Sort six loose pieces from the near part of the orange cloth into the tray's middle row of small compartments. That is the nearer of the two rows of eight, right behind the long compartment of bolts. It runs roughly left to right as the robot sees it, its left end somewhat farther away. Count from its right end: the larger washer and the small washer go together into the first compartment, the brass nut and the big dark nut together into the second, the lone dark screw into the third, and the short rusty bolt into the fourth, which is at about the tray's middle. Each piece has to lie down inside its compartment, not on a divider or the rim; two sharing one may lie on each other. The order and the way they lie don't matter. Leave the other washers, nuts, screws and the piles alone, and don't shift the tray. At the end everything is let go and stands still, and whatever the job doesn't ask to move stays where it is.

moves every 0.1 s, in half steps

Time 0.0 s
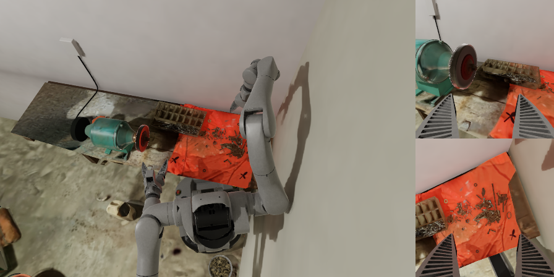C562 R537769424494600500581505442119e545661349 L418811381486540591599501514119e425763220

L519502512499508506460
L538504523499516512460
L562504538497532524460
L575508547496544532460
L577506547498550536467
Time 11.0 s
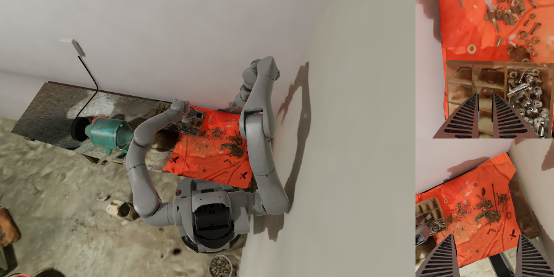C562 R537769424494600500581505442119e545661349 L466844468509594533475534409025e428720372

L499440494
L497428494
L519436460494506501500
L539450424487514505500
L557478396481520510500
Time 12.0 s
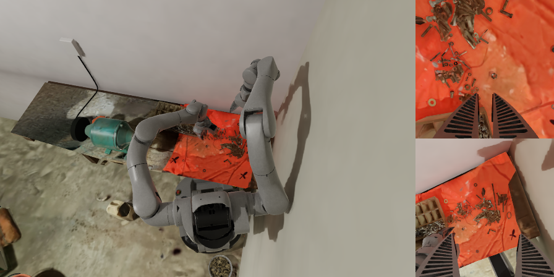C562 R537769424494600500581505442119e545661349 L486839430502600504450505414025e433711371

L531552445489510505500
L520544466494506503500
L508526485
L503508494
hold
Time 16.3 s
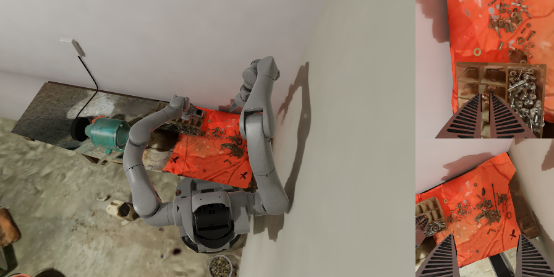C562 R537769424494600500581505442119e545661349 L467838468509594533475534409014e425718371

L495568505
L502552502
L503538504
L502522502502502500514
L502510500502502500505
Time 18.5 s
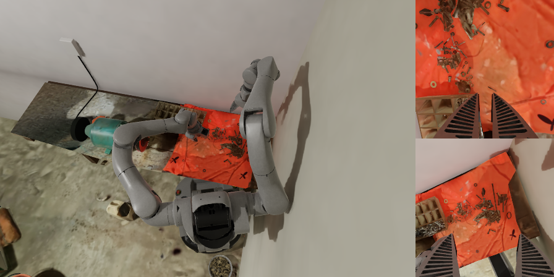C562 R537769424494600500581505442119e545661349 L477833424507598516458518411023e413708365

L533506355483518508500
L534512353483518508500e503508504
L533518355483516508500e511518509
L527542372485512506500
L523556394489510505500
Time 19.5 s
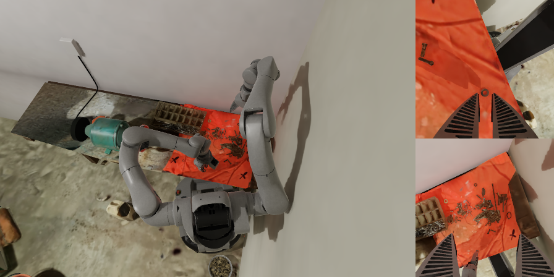C562 R537769424494600500581505442119e545661349 L486847382500600499442500418023e419716369

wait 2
L500510504
L500520504
L500526498
L502526496
L502522496
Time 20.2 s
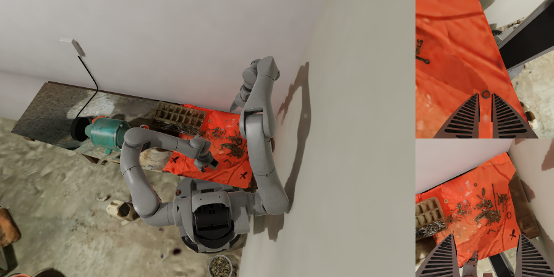C562 R537769424494600500581505442119e545661349 L486852383500600500443500418023e420718370

L502518498
L500512498
L500508498
L502506498
L502506498
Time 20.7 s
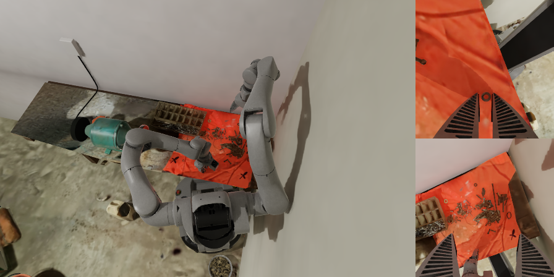C562 R537769424494600500581505442119e545661349 L486854383500600500443500418023e420720370

L500504498
L500504498
hold
hold
L500502498500500500486
L500502498500500500486
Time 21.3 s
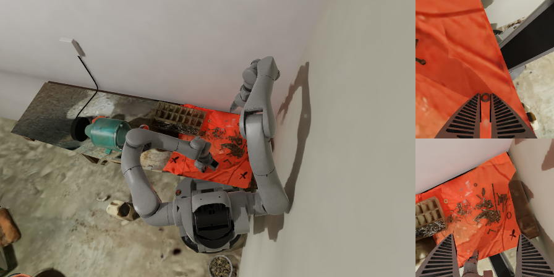C562 R537769424494600500581505442119e545661349 L486854383500600500443500418017e420720370

L500502498500500500492
L500502498500500500493
L500502498500500500494
L500502498500500500494
L500486498
L500472498
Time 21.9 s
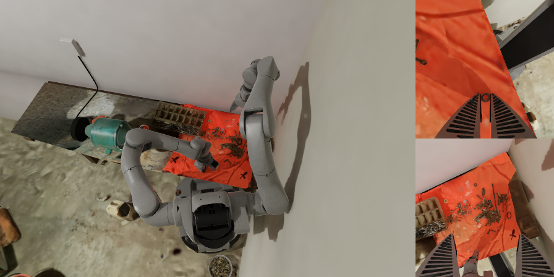C562 R537769424494600500581505442119e545661349 L487853383500600500443500418017e420720370

L500448498
L498434498
L496456500
L496484500
L497496496
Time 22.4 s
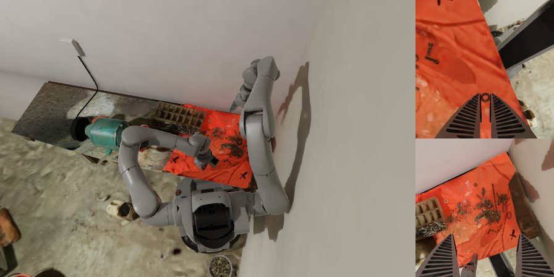C562 R537769424494600500581505442119e545661349 L487844383500600500443501418017e418713369

L498498496
L498498496
L498498496
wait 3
L498484516500498498490
L496468534502498498490
L491456577508492497504
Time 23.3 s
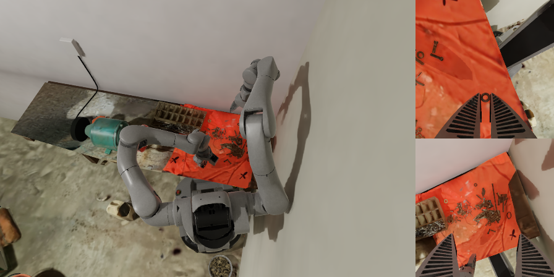C562 R537769424494600500581505442119e545661349 L486840387501600501444501417017e417711368

L489450611511488495500
L485460639515486494500
L482474651519484492500
L482486653519482490490
L482492653519480490490
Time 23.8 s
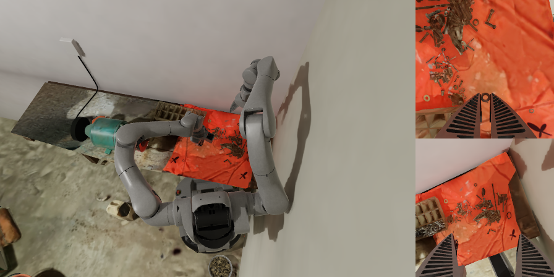C562 R537769424494600500581505442119e545661349 L482832422506599515457517411017e415710367

L480496649519480492504
L482496649517482492500
L485504645515484492500e526548517
L485512641515486494500e536556520
L489546593508488497500
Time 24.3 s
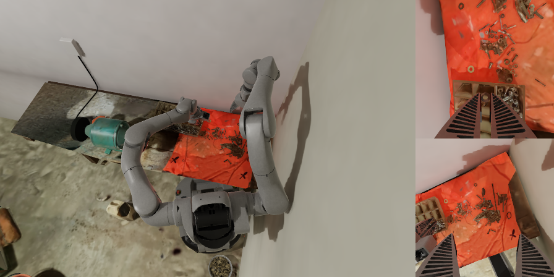C562 R537769424494600500581505442119e545661349 L477832459509595531473532409017e421718370

L497564560504492497500
L502566530
L503562512500500500490
L503552504500502500504
L502542502
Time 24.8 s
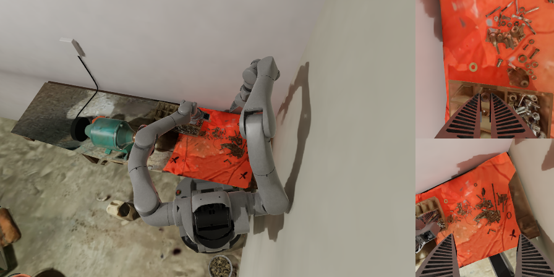C562 R537769424494600500581505442119e545661349 L477845465510594533475534409017e427728372

L500524502500500502514
L500512502500500502506
L500504502
L498504500
hold
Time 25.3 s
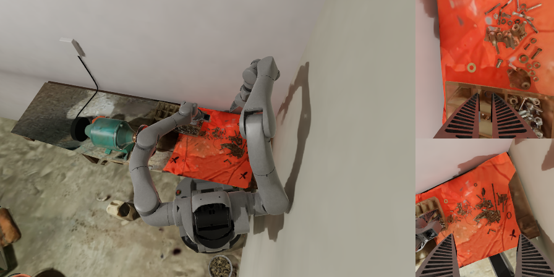C562 R537769424494600500581505442119e545661349 L478847466510594532475534409022e429729372

L498504500
hold
hold
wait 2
L500478498
L498458496
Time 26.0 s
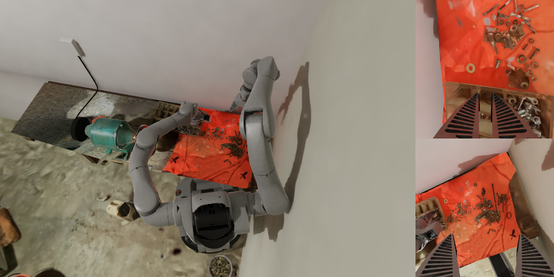C562 R537769424494600500581505442119e545661349 L478845465509594532474534409022e427728372

L495434495
L495422493
L480434451496500502500
L463450409490500503500
L448478381483498504500
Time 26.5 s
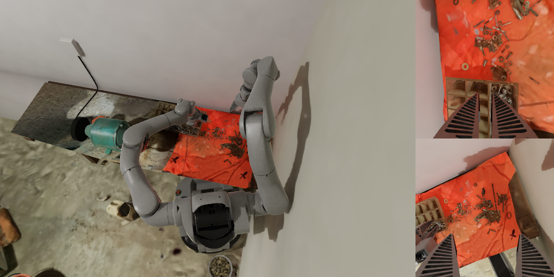C562 R537769424494600500581505442119e545661349 L473832451508596527473528408022e416718368

L443496372481498504500e422482464
L442506364479498506500e428488465
L441508366479498506500
L445514369479498506500
L447520369479498506500
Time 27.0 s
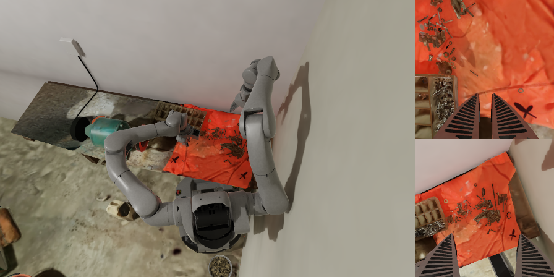C562 R537769424494600500581505442119e545661349 L460836417503600509472509404022e401715361

L455536390483498504500
L462548411488498503500
L475550439492498503500e489510493
L484544462e498510500
L496518485
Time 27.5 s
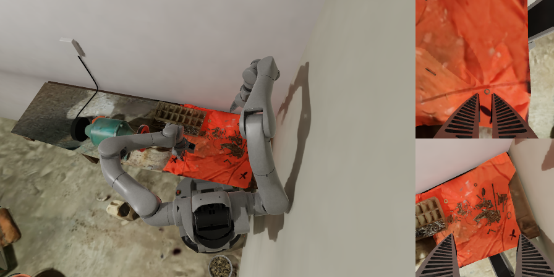C562 R537769424494600500581505442119e545661349 L453846400500600501473501404022e396717357

L499504494
hold
hold
L500510498
L500520496
L498526496
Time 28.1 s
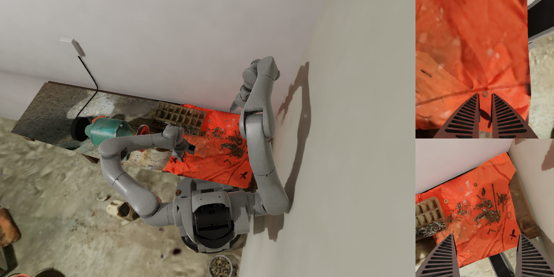C562 R537769424494600500581505442119e545661349 L453849399501600501473501404022e396719358

L498526500
L498522502
L500518502
L500512502
L500508502
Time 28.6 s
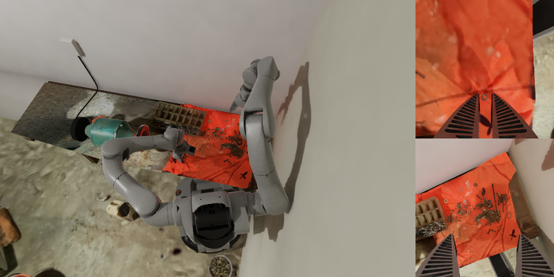C562 R537769424494600500581505442119e545661349 L453853399500600501473501404022e396721358

L500506502
L500506502
L500504502
L500504502
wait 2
L500502502498500500485
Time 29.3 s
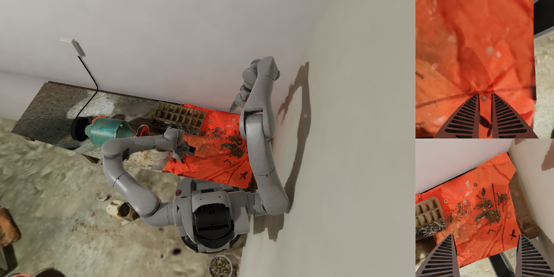C562 R537769424494600500581505442119e545661349 L453854399500600500473500404018e396722359

L500502502498500500485
L500500500500500500495
L500500500
hold
hold
L500488502
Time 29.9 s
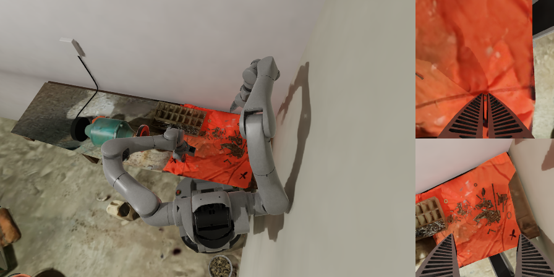C562 R537769424494600500581505442119e545661349 L453854399500600500473500404005e396721358

L499476506
L499450506
L502432502
L500454504
L500484504
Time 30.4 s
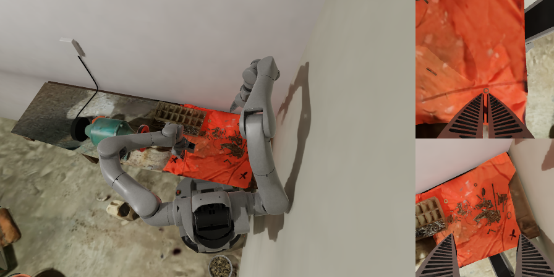C562 R537769424494600500581505442119e545661349 L453844399500600500473501404005e395716357

hold
hold
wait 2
L500510496500500500515
L500522496500500500515
L500518496500500500509
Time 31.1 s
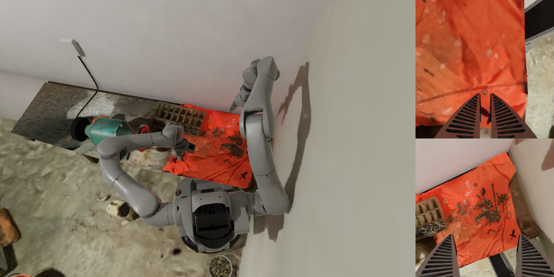C562 R537769424494600500581505442119e545661349 L453846398501600500473500404019e395717357

L500508500
L498502504
L498502504
L498502504
L500502504
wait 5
L498510502
L498522502
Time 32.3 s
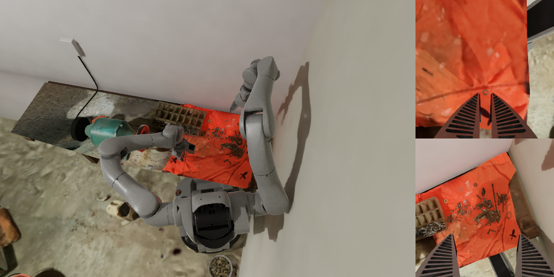C562 R537769424494600500581505442119e545661349 L453848399500600501473501404019e396718357

L500526498
L502526496
L502522498
L502518498
L502512498
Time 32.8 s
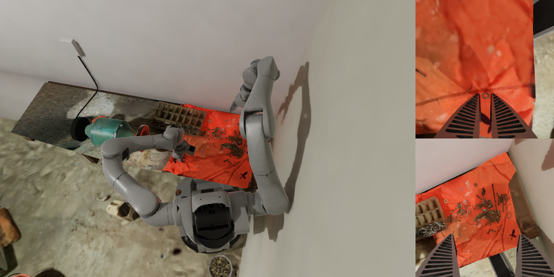C562 R537769424494600500581505442119e545661349 L452853399500600501473501404019e396721358

L502508498
L504506498
L502504498
hold
hold
hold
hold
L502502500
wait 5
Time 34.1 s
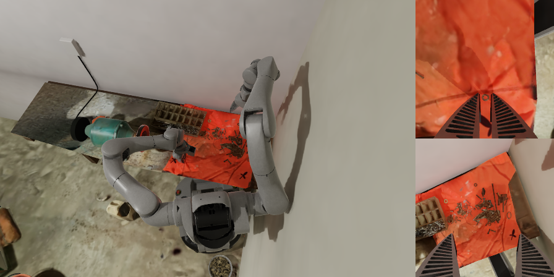C562 R537769424494600500581505442119e545661349 L453854399500600500473500404020e397722359

L500502498500500500488
L500502498500500500488
L500498500500500500494
L500498500
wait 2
L500484500500500500504
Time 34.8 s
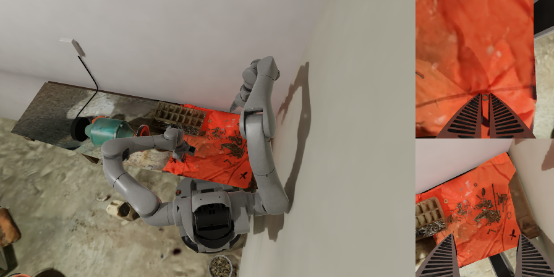C562 R537769424494600500581505442119e545661349 L453854399500600500473500404012e396721358

L500470498
L502448498
L502432500
L500454502
L500482502
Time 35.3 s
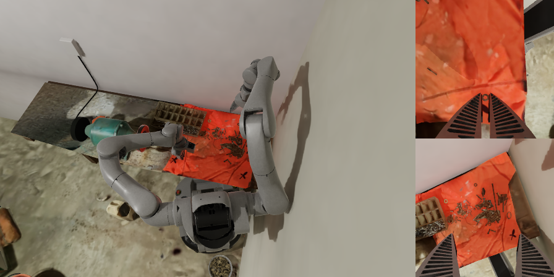C562 R537769424494600500581505442119e545661349 L453843399500600501473501404012e395715356

L500496498
hold
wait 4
L507488513
L511474527502500498500
L523462563508500497500
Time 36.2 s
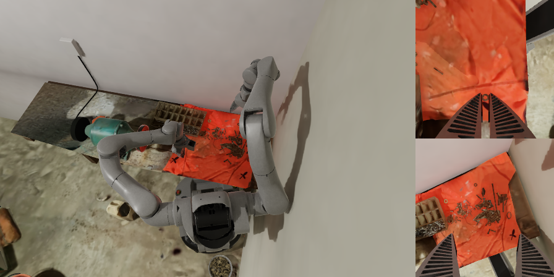C562 R537769424494600500581505442119e545661349 L454839403501600502473502404012e397714357

L532458586510500497500
L542466608515502496500
L548478621519502496500
L549490627521500494500
L549496627521500494500
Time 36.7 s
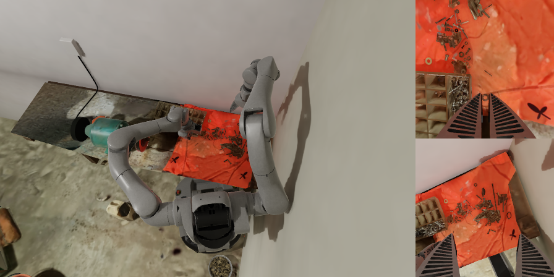C562 R537769424494600500581505442119e545661349 L465832432505598517474518405012e407714364

L549500627521500494500
L552500625519502494500
L547516612517502496500
L544528604514502498500
L532546568508502499500
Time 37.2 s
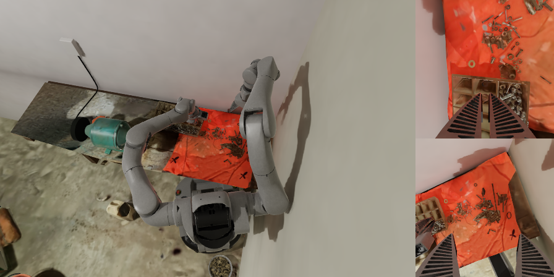C562 R537769424494600500581505442119e545661349 L475834461509595531475533409012e421721370

L524558539506502499500
L512562518
L505558507
L502546502
L502536502
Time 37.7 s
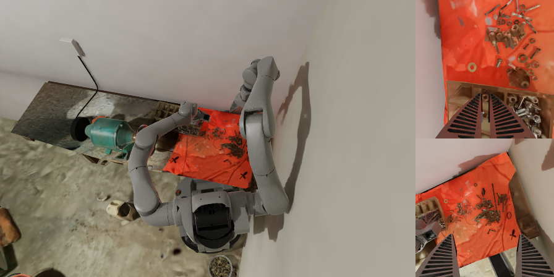C562 R537769424494600500581505442119e545661349 L478846465510594533475534409012e427729372

L500520502500500500514
L500510500500500500505
L500504502
hold
hold
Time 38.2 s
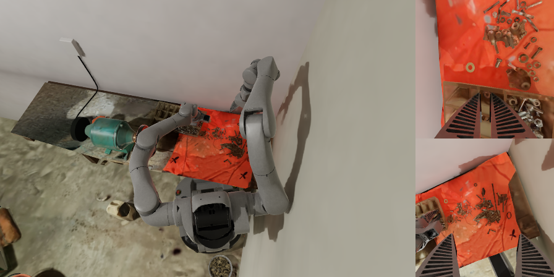C562 R537769424494600500581505442119e545661349 L477848465510594533476534409017e428730372

hold
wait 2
L498480498
L498460496
L497436494
L499424492498500500500
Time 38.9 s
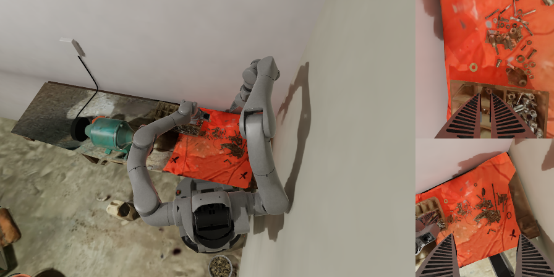C562 R537769424494600500581505442119e545661349 L477840464509594533474534410017e426725372

L526432455496508503505
L554446420493516505505
L575474392489524507500
L578494384487528509500e512486501
L585504379485532510500e530492504
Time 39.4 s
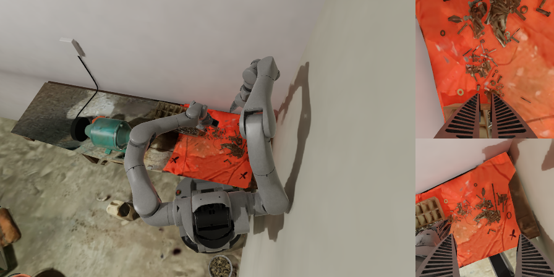C562 R537769424494600500581505442119e545661349 L493832441509597523457524413020e426717371

L587506379483534510500
L589506380483536510500
L589506378485536510500
L587514377485534510500
L587520377485532510500e589488497
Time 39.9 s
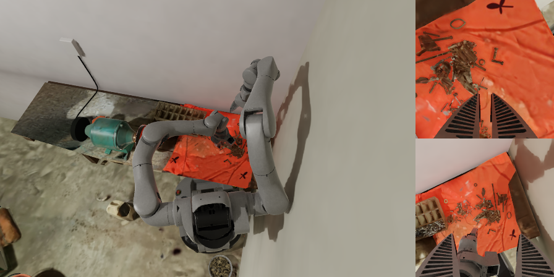C562 R537769424494600500581505442119e545661349 L514836411504600506431508428020e440716372

L573538396487526509500e585496494
L562546423493522505500
L543548447494514503500
L527546463496508503500
L512526483e527504495
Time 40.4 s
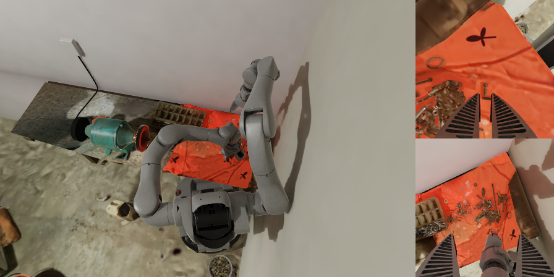C562 R537769424494600500581505442119e545661349 L525846396500600500422500438020e454719371

L505508491e513492495
L502496500
hold
hold
hold
L500510500498502500500
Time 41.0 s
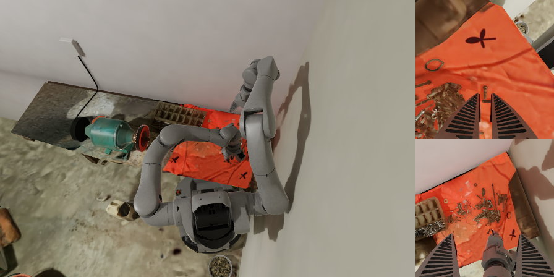C562 R537769424494600500581505442119e545661349 L526847396500600500421500438020e456719371

L500520502498506500500
L500524502
L502524500
L502522500e512502497
L500518500e512498497
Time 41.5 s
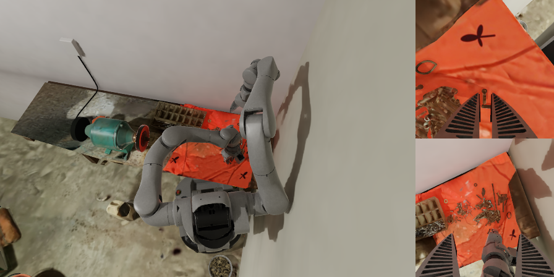C562 R537769424494600500581505442119e545661349 L526853395500600499420500440020e458721370

L502508502
L502506502
L500506500
L500506498
L500506498
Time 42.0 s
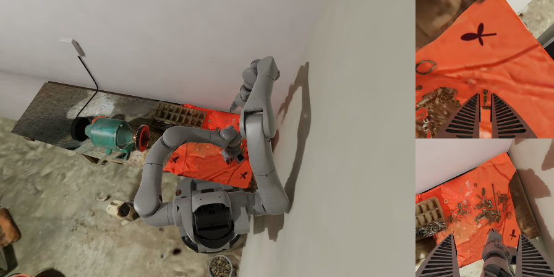C562 R537769424494600500581505442119e545661349 L526854396500600499420500440020e459722370

L500504500
L500502500500498500486
L500502500500500500486
L500502500500500500495
hold
